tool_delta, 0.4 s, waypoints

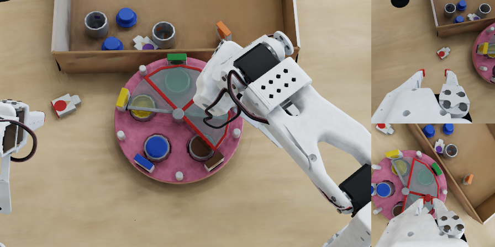R 34 625 336, -21 92 35, 55 -18 82, 10. L -172 613 291, 7 83 55, 99 2 -14, 31. Camera 700, 1 91 42, 100 -1 0

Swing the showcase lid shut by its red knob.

R478476490502500493490 L500500500500500501501
